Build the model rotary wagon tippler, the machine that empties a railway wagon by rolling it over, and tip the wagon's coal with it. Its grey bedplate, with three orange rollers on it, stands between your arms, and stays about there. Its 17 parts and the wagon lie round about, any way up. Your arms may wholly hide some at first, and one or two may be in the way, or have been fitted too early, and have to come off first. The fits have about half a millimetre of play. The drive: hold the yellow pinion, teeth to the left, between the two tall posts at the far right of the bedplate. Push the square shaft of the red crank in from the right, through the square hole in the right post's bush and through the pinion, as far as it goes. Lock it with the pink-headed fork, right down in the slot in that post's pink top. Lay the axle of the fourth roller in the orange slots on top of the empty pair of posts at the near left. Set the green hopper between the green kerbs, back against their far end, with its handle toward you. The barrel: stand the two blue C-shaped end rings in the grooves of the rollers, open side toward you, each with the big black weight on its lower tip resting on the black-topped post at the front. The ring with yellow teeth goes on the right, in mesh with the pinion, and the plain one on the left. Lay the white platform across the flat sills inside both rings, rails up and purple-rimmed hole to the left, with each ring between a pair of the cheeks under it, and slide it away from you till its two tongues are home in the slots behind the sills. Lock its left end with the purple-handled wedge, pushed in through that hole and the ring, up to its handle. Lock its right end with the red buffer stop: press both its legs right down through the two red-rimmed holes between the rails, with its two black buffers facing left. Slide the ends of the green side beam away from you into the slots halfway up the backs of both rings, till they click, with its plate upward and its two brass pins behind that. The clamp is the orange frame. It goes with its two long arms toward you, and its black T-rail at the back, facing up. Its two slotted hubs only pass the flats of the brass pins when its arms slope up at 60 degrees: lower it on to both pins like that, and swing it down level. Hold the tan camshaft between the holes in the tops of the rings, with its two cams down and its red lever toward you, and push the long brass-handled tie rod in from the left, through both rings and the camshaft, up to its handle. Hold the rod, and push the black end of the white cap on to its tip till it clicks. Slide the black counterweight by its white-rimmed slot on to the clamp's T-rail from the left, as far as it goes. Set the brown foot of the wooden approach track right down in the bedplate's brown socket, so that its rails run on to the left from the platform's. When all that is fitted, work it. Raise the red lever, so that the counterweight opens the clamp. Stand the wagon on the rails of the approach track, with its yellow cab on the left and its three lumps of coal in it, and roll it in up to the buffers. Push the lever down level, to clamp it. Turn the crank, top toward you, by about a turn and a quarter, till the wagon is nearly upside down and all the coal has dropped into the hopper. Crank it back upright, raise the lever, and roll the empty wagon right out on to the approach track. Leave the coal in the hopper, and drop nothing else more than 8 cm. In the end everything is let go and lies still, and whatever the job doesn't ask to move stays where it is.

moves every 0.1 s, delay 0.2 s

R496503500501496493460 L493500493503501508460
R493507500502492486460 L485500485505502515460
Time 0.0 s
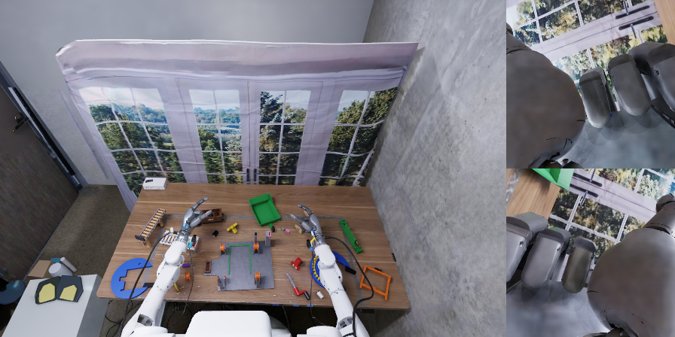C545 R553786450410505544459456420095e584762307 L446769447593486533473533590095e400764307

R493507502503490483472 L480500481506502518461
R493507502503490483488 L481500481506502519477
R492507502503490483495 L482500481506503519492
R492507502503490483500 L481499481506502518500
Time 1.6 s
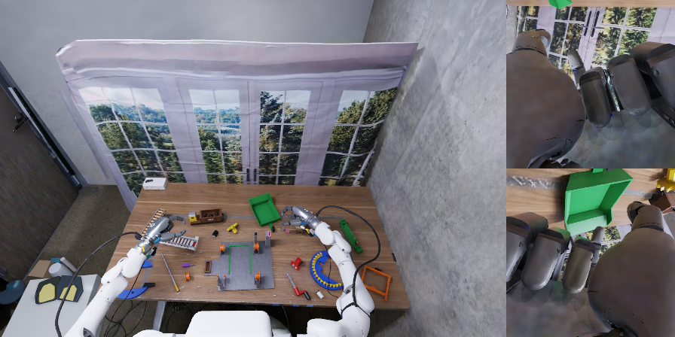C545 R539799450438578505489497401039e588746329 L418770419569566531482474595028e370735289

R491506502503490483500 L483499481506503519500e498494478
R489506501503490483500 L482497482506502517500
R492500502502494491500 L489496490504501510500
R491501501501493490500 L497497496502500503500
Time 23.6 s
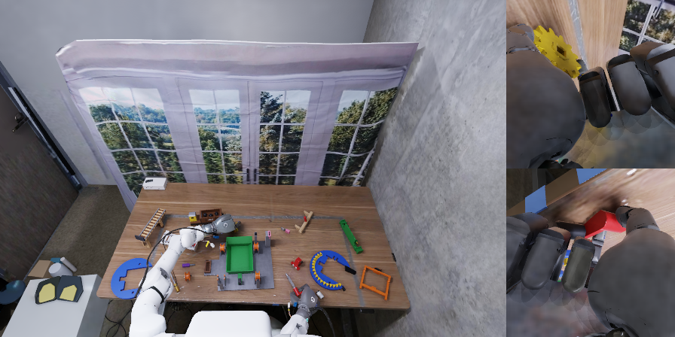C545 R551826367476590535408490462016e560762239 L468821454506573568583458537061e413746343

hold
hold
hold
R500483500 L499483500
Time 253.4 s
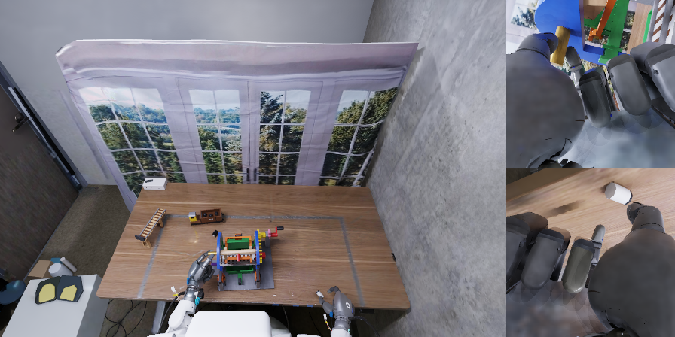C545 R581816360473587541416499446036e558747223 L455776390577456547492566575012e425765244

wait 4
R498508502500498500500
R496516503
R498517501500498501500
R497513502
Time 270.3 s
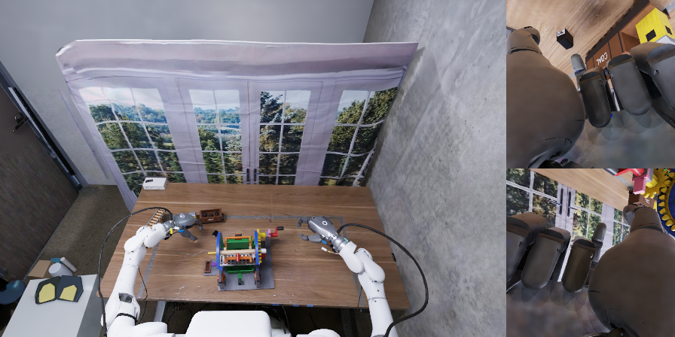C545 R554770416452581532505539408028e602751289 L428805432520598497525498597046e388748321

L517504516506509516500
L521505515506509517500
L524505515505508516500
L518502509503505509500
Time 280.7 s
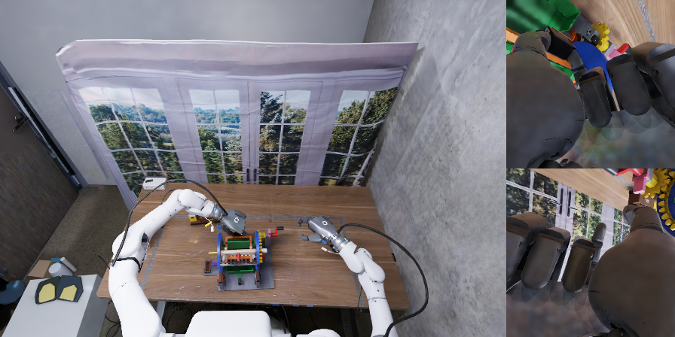C545 R554770416452581532505539408028e602751289 L479780418497594533600501506026e400705356

L505499500
L505499499
L505499499
L504499499
L504499499
L503499499
L502499499
hold
L502500500
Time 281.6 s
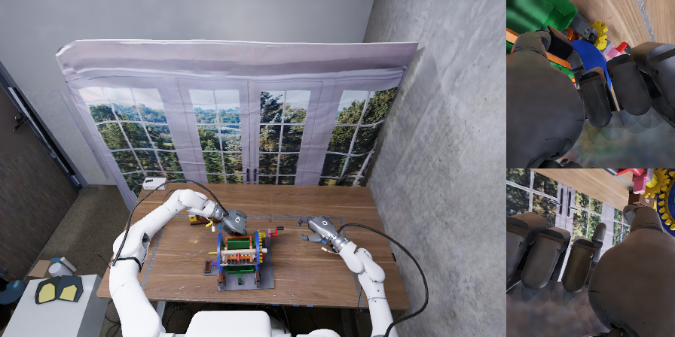C545 R554770416452581532505539408028e602751289 L481780418498594533600500506026e400705356

L504500500
L505500500
L505500500
L504500500
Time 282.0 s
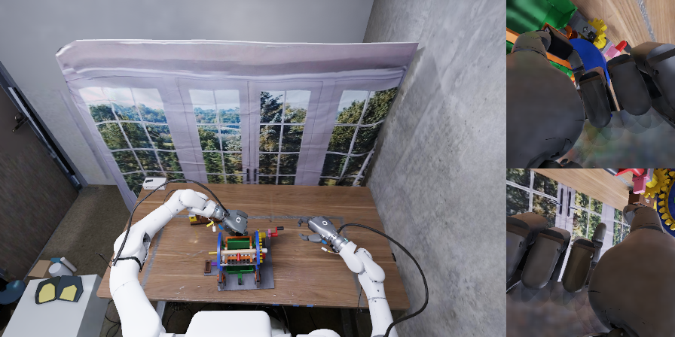C545 R554770416452581532505539408028e602751289 L482780418498594533600500506026e400705356

L504499500
L504499500
L504499500
L504499500
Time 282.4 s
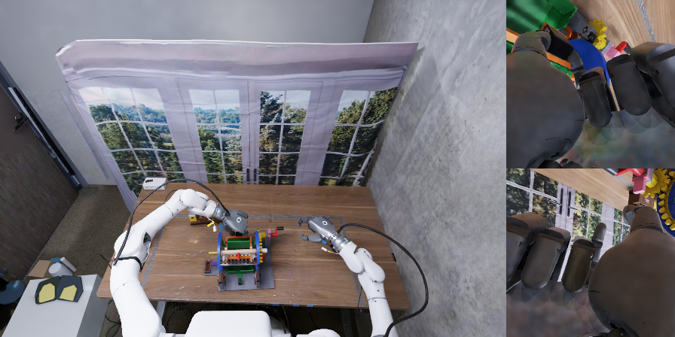C545 R554770416452581532505539408028e602751289 L482780418498594533600500506026e401705357

L504499500
L504499500
L504499500
L504499500
L504499500
L504499500
L504499500
L504499500
L502499499500500500517
L500499499500500500517
L501499500500500500515
L498501500
L497501500
L497501500
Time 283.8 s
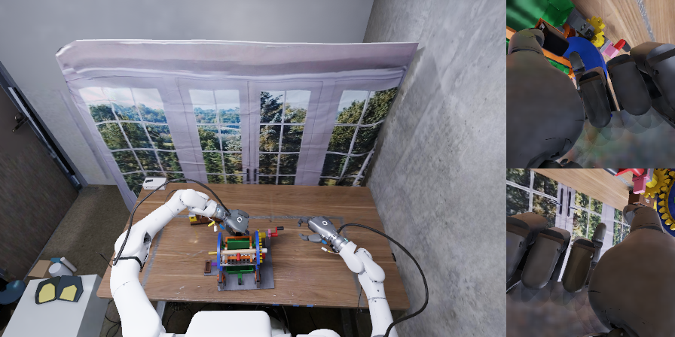C545 R554770416452581532505539408028e602751289 L483780418498595533600500506038e401705357

L497501500
L497501500
L497501500
L497501500
L497501501
L498501501
L498501501
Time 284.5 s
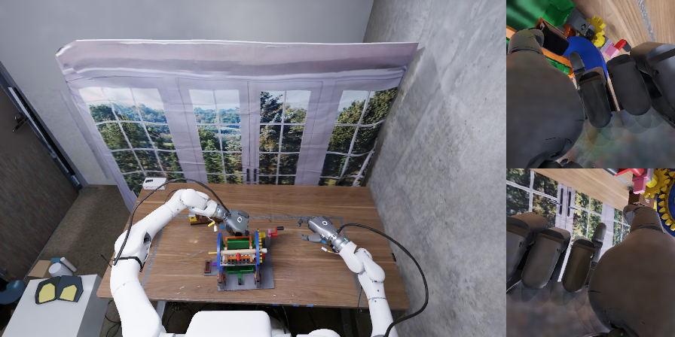C545 R554770416452581532505539408028e602751289 L483780417498595532600500506038e401705357

L498501501
L499501501
hold
hold
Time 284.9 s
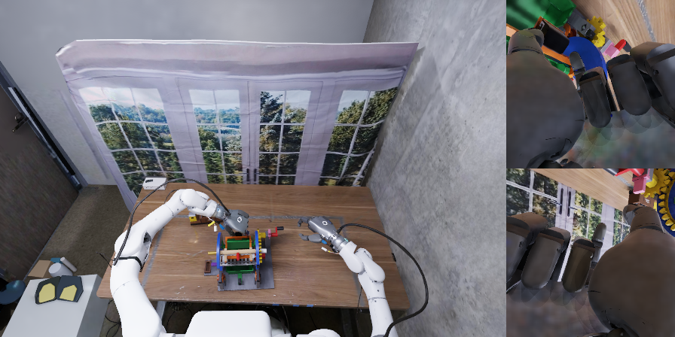C545 R554770416452581532505539408028e602751289 L483780418498595533600500506038e401704357

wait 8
L500484494
L500467488
L511466492499497493500
L522477497498494486500
L521489499496492484461
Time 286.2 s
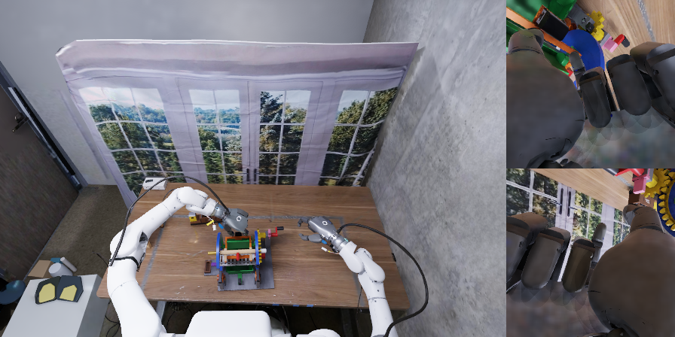C545 R554770416452581532505539408029e602751289 L483772415499595532600499507038e398703355

L519491499495491484461
L515489502494490484491
L512488503494489484500
L506489506494488485500
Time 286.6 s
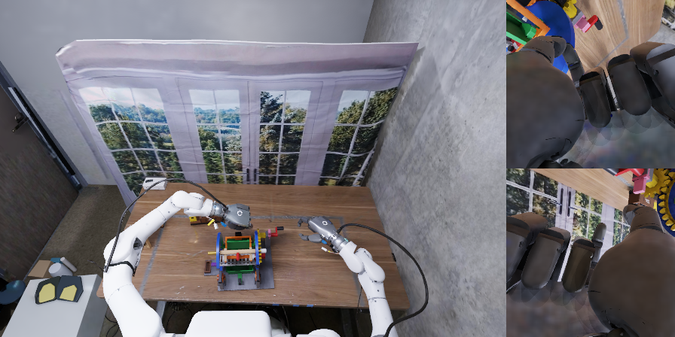C545 R554770416452581532505539408029e602751289 L491766415516595528596478520000e393707352

L502490506493488485500
L497491507492488486500
L494492508492488487500
L489493510492487487500
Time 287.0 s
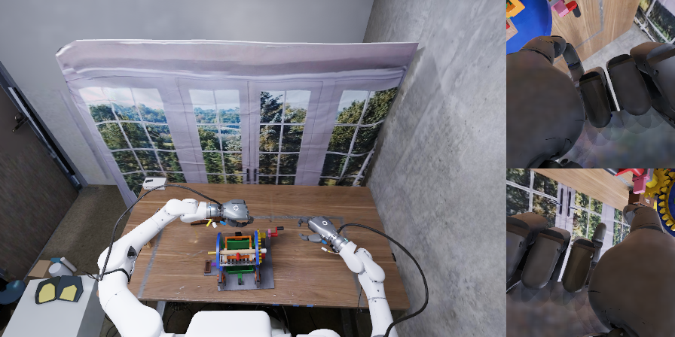C545 R554770416452581532505539408029e602751289 L494761418532592523584461538000e388712347

L486495510491487488500
L481499509490486489500
L479500508490486489500
L475504507490487489500
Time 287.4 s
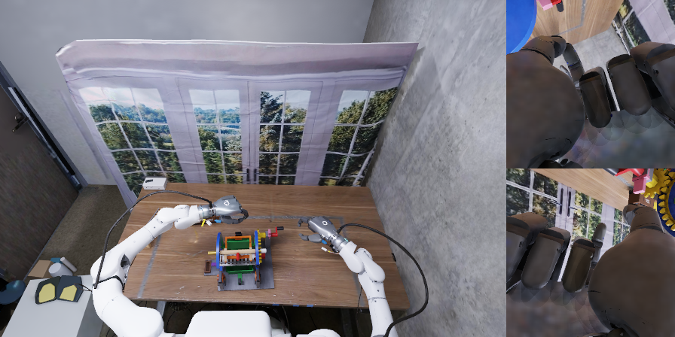C545 R554770416452581532505539408029e602751289 L489758423544588519567454558000e383716340

L473506507490487490500
L469510506489486491500
L468512504488487491500
L468515501487488492500
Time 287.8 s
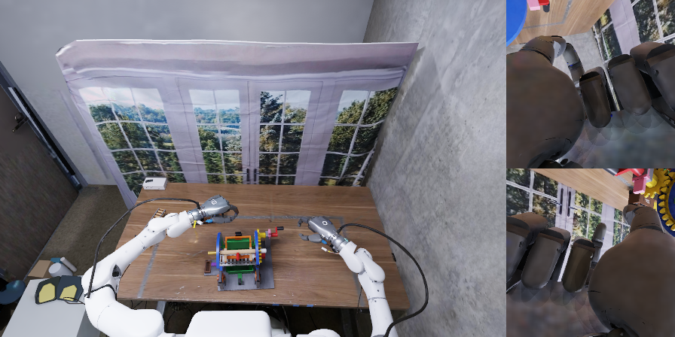C545 R554770416452581532505539408029e602751289 L478760426553583516547455576000e378718333

L467518499487488493500
L478514498492492496500
L480516495492493496500
L476516493489492494500
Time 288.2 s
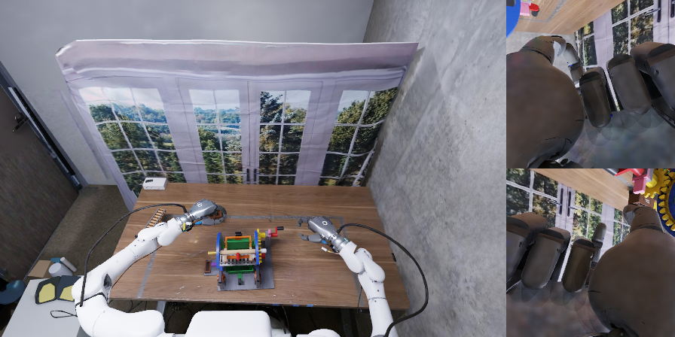C545 R554770416452581532505539408029e602751289 L465765428559580513529464589000e373719326

L475518495490492496500
L478520492491493496500
L477521488489493495500e494504483
L477523488489493496500
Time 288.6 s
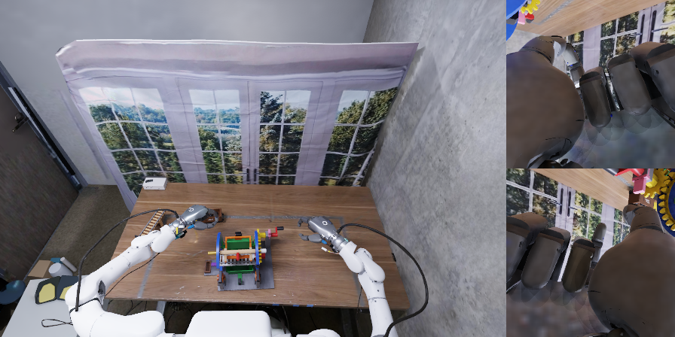C545 R554770416452581532505539408029e602751289 L457770426563577510517474595000e370718320

L480522486490494496500
L480522484489494496500
L479525482488494496500
L484527479488495496500
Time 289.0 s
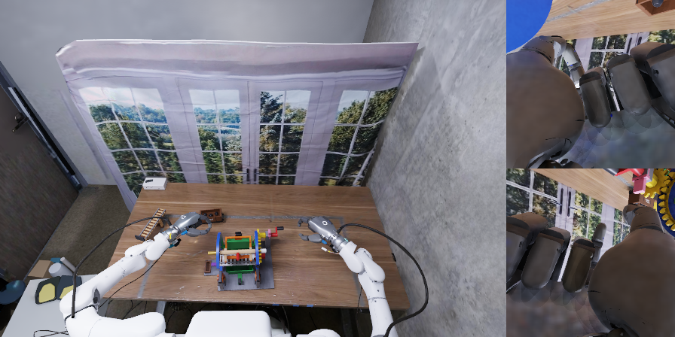C545 R554770416452581532505539408029e602751289 L448778422568574505507487599000e368719315

L486527476488496496500
L487528474488497496500
L492519483492498498500
L495519482493499498500
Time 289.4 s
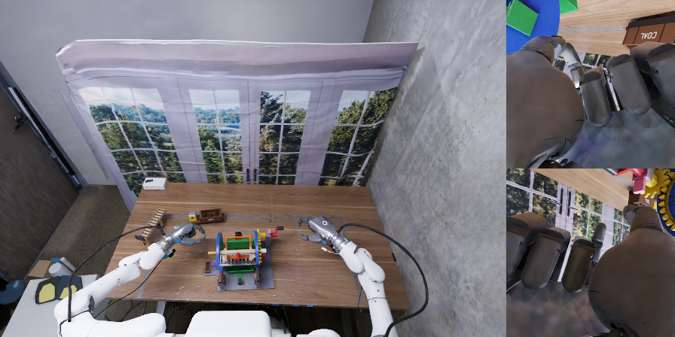C545 R554770416452581532505539408029e602751289 L441788414572570498499503600000e367719310

L497521477491499497500
L496529470489499497500
L498520479492499498500
L503517479494500498500
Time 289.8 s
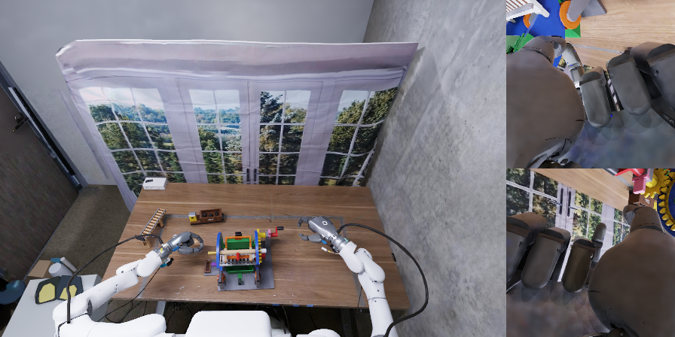C545 R554770416452581532505539408029e602751289 L439796406574567492498515599000e366719308

L506517477494501497500
L507519475493501497500
L506516480494501498500
L505510487496501498500
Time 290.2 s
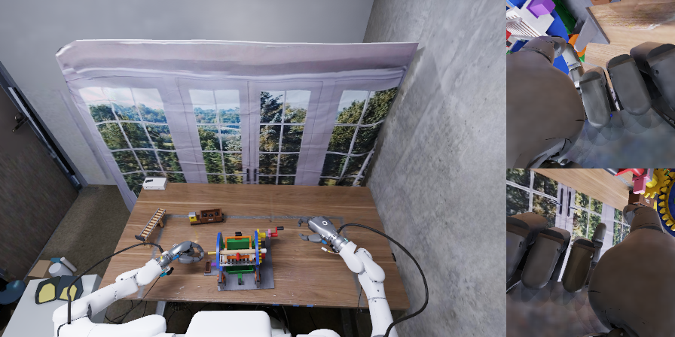C545 R554770416452581532505539408029e602751289 L440803398576563486499524597000e366720306

L508508492
L508508496
L508508497
L506507497
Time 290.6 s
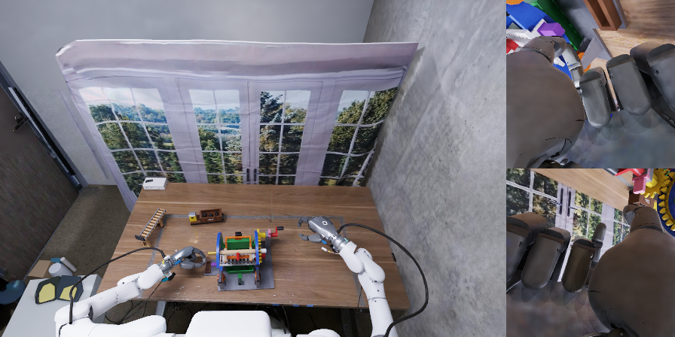C545 R554770416452581532505539408029e602751289 L443807393577561482501528596000e367722306

L506506497e501507496
L506506497e501507496
L507505497
L506503499
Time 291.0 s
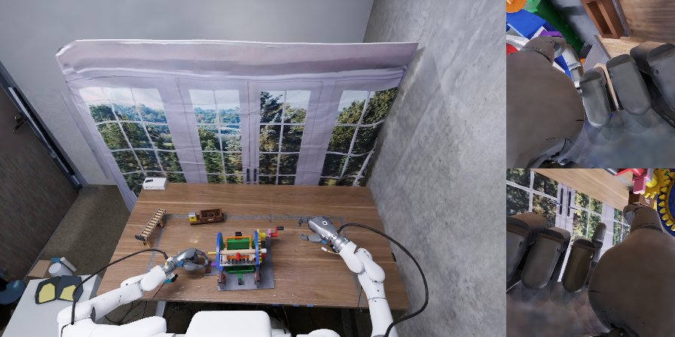C545 R554770416452581532505539408029e602751289 L445809393577561482500528596000e367724306

L504502499
hold
hold
hold
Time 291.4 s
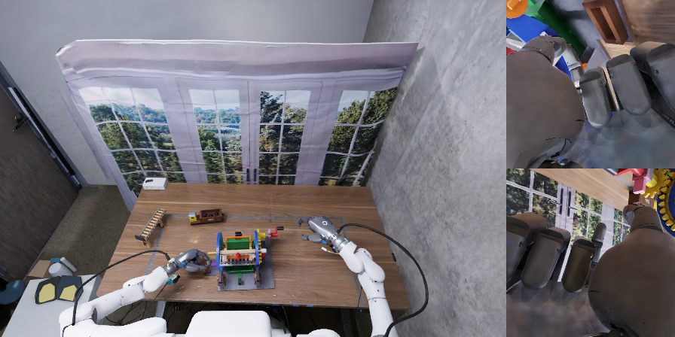C545 R554770416452581532505539408029e602751289 L447811392577561482500528596000e368725306

L503500499
L506500500
L508500500
L508500500
L505499500
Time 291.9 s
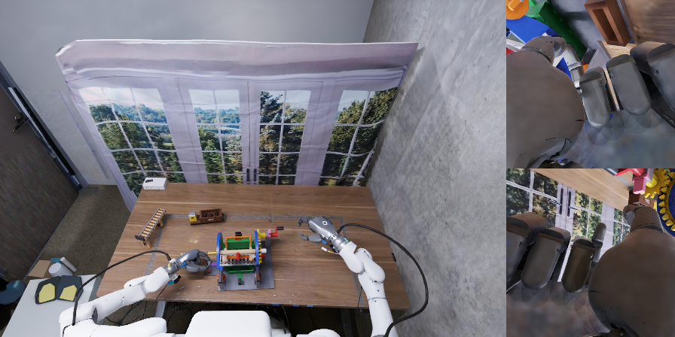C545 R554770416452581532505539408029e602751289 L448811392577561482500528596000e368726306

L504499499
L504499498
L504499498
L504499498
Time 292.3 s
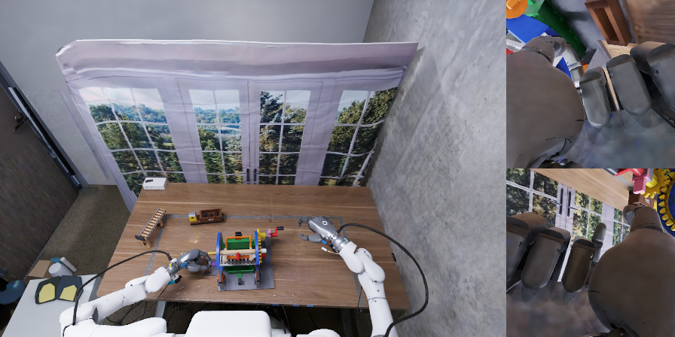C545 R554770416452581532505539408029e602751289 L449811393577561482499528596000e368726306

L504499498
L504499498
L503499499
L503499499
L503499499
L503499499
L503499499
L503499499
L503499499
L503499499
L503499499
L504499498
L506499497
L505499497
L505499497
L505499497
L505499497
L505499497
L505499497
L505499497
L505499497
L505499497
L505499497
L505499497
L505499497
L505499497
L492493499
L478487501
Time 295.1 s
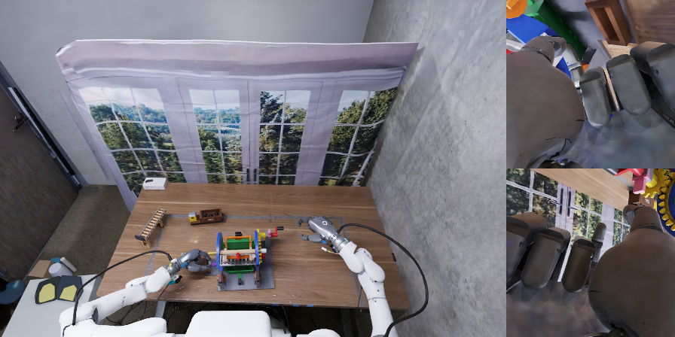C545 R554770416452581532505539408029e602751289 L449811393577562483499528596000e368725306

L477488504
L475497520500494504500
L477501529499491505500
L478501530499491505500
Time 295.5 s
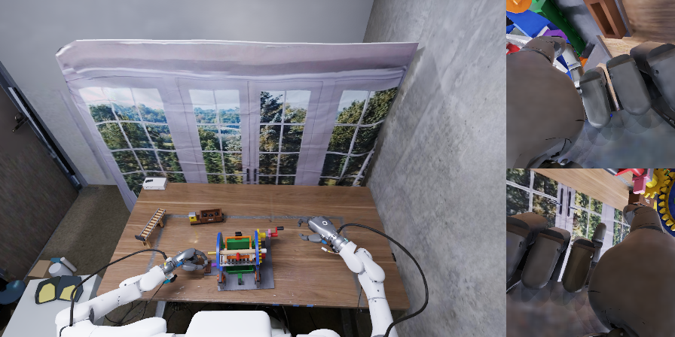C545 R554770416452581532505539408029e602751289 L444808393577561482500529596000e367723305

L478500531499490505540
L477501533499489506540
L477499534499488506540
L485497523500492504534
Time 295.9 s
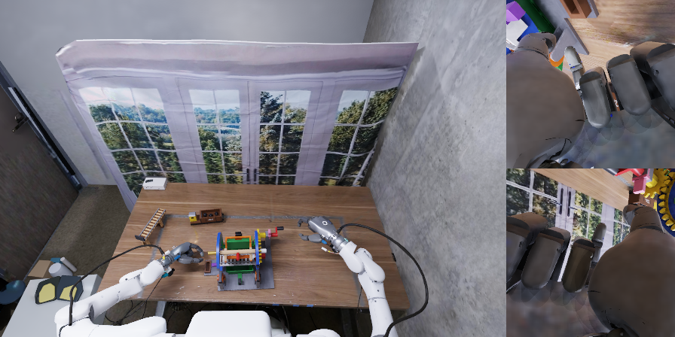C545 R554770416452581532505539408029e602751289 L436810403574566489486531594025e367722306

L483496521500493504522
L476496526498490505508
L470493532498488506500
L480492522500493504500
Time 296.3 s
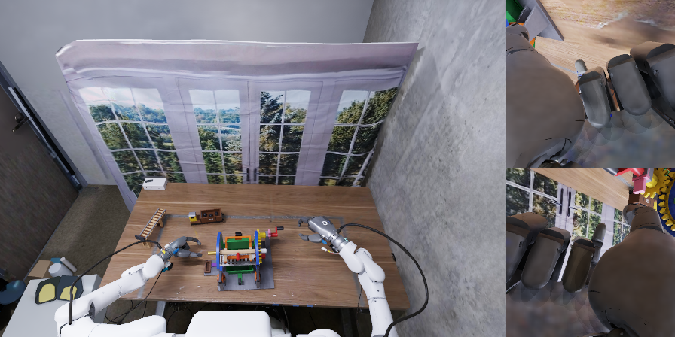C545 R554770416452581532505539408029e602751289 L429811412571571497472532591068e367721307

L479492519500493504500
L472494522499490506500
L467490527499489507500e500499502
L478490519500493504500e500501500
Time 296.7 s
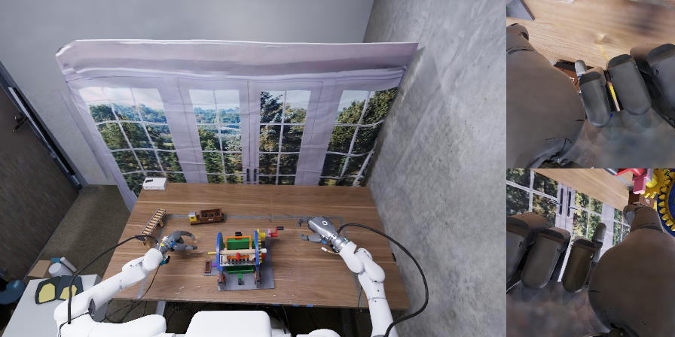C545 R554770416452581532505539408029e602751289 L421809421566575503460532586068e367720309

L479491515499493504500
L471493516497490506500
L466488522498489507500
L478488518500493504500
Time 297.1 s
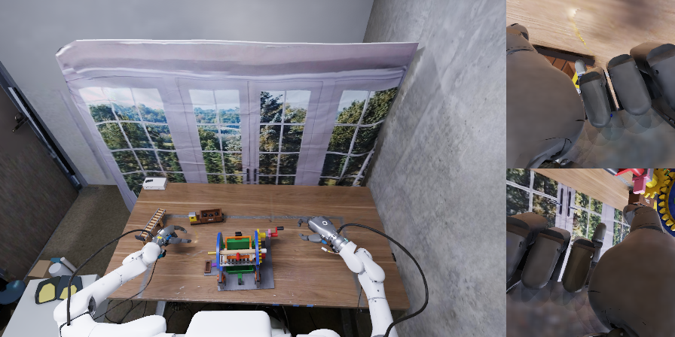C545 R554770416452581532505539408029e602751289 L411807428559580508448530580068e367719310

L476489515500492504500
L468490516499490506500
L464486520499489508500
L477488515500493505500
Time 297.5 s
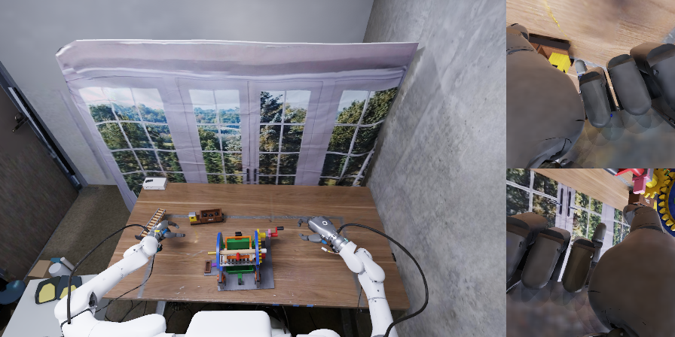C545 R554770416452581532505539408029e602751289 L402804434552585512437528573068e368718313

L475489512499492505500
L467490513498489507500
L464486516499488507500e506506510
L465486516499488508500e507507512
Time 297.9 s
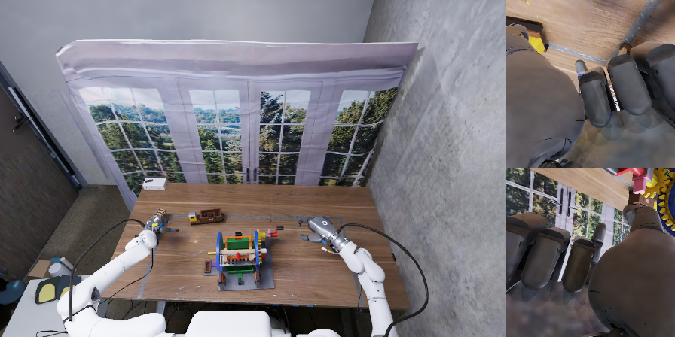C545 R554770416452581532505539408029e602751289 L392801438542589515427524564068e369718316

L463489513498487509500
L469491510499489507500
L471489509500490507500
L472493506498490507500
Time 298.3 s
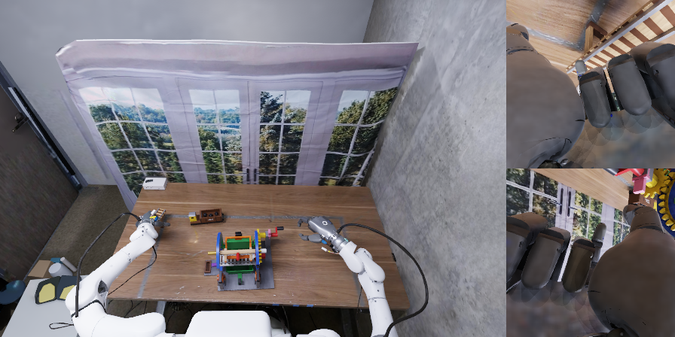C545 R554770416452581532505539408029e602751289 L380797444529594519416516551068e372721322

L476493506499491507500
L481495505499492505500
L483498502499493504500
L483498502499494505500
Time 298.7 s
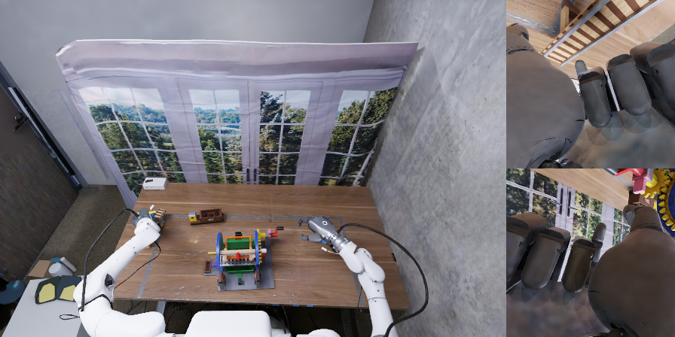C545 R554770416452581532505539408029e602751289 L372795446519596520409509540068e375722327

L484498500499494505500
L487498500500495504500
L488499500500495503500
L487498501499495503500
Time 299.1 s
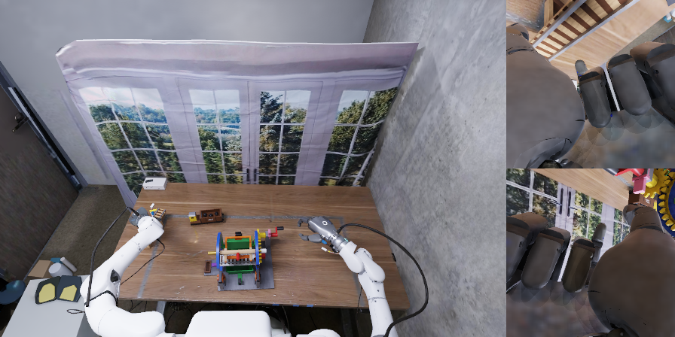C545 R554770416452581532505539408029e602751289 L368795447511597520406504534068e378723331

L487498501499495503500
L490497500500496502500
L493499499
L494499499
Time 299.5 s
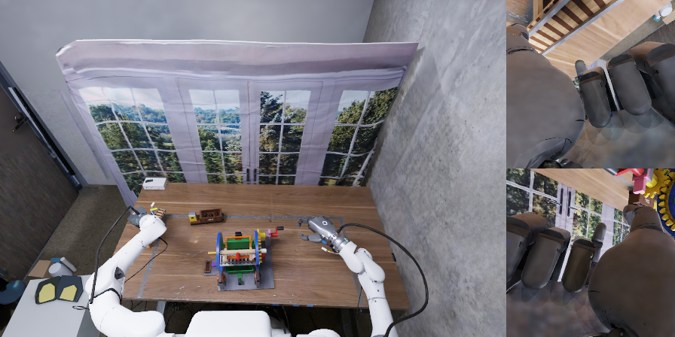C545 R554770416452581532505539408029e602751289 L365795448507598519404501529068e380724333

L494500498
L495500498
L495500498
L495500498
L496500499
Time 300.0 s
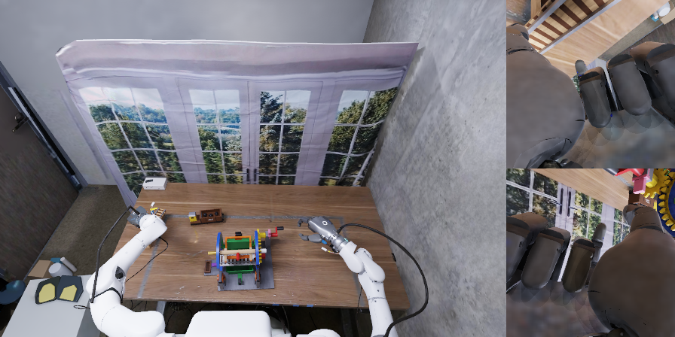C545 R554770416452581532505539408029e602751289 L365795448506598520404501528068e380724334

hold
hold
hold
Le504514496
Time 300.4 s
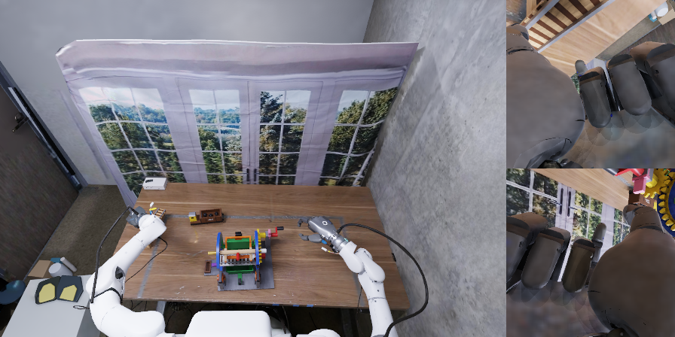C545 R554770416452581532505539408029e602751289 L363795447506598520404500527068e381725333

Le509527493
L504503499e513534492
L503504497e516535491
L502508494499499497500e519537491
L503516489497498496500e517531491
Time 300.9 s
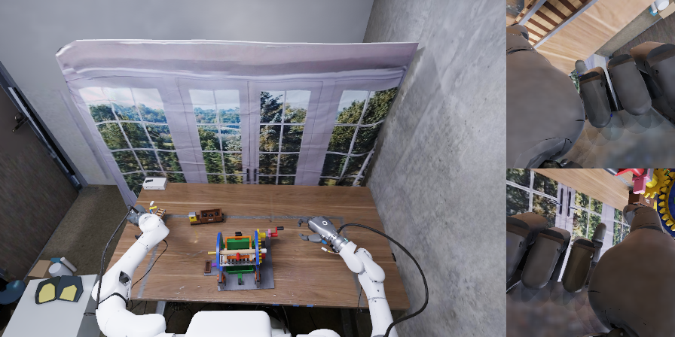C545 R554770416452581532505539408029e602751289 L363792449503598521404497529068e383732332

L504518487497497495500
L504515488497498495500
L502509492498499497500
L501504496
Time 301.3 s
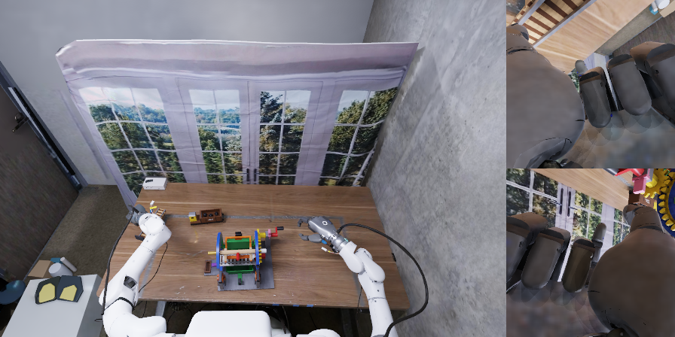C545 R554770416452581532505539408029e602751289 L363793449504598521404498528068e387738331

L500501498
L498499498
L497498499
hold
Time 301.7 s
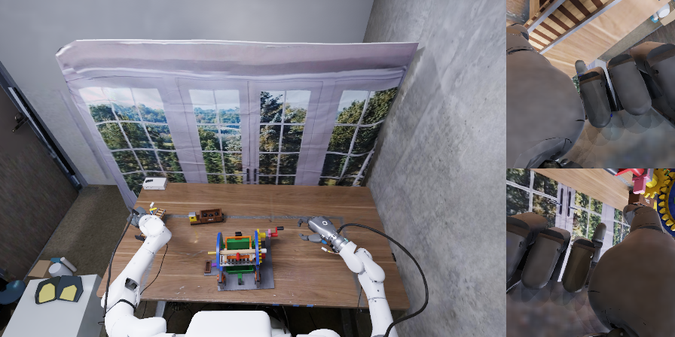C545 R554770416452581532505539408029e602751289 L364795447507598520404501527068e388741330

hold
hold
hold
L500511501
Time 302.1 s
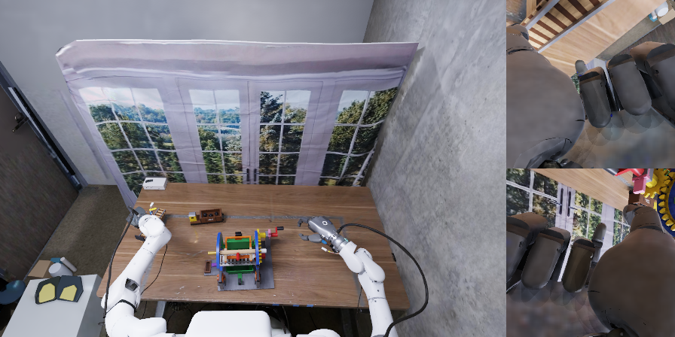C545 R554770416452581532505539408029e602751289 L363795447506598520404500527068e388741330

L500520502
L498522500
L497517500
L498513501
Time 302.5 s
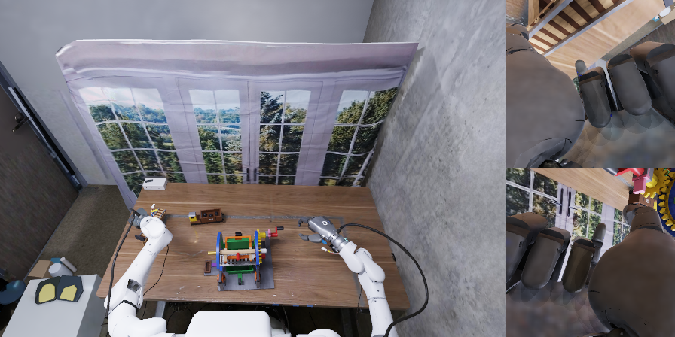C545 R554770416452581532505539408029e602751289 L364799448506598520404500528068e390743330

L499512500501500500500
L499510500
L498506499
L499505501
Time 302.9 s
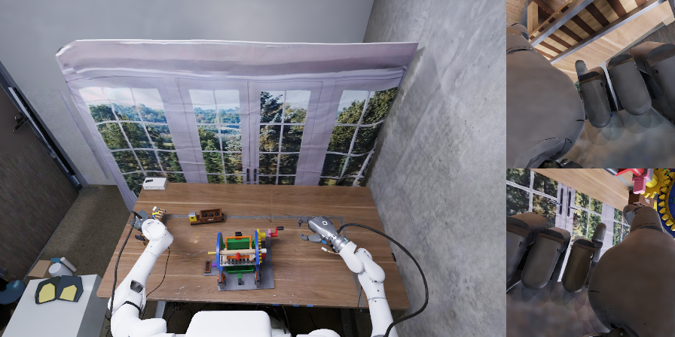C545 R554770416452581532505539408029e602751289 L364804448506598520404500528068e392745329

L499506501
L499507501
L499507501
L499505500500500500460
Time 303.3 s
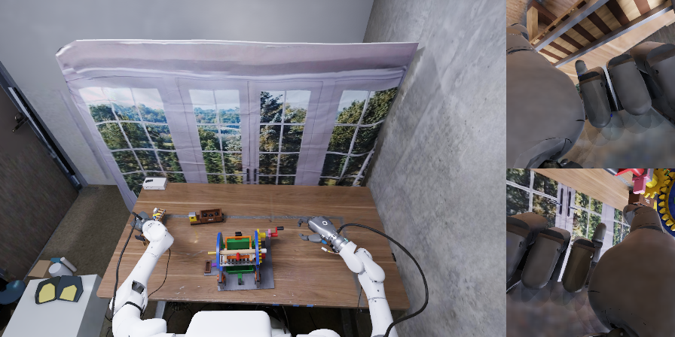C545 R554770416452581532505539408029e602751289 L364807449506598521404500528068e393746329

L499502500500500500460
L498500500500500500460e504503500
L498500500500500500460e504503500
L499501500500499500460
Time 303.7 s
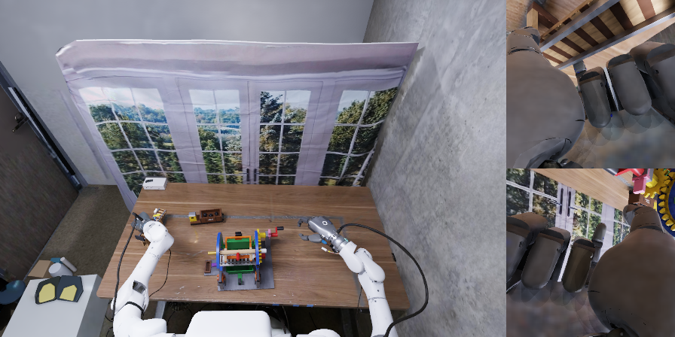C545 R554770416452581532505539408029e602751289 L364808449506598521404500528047e394747330

hold
hold
hold
hold
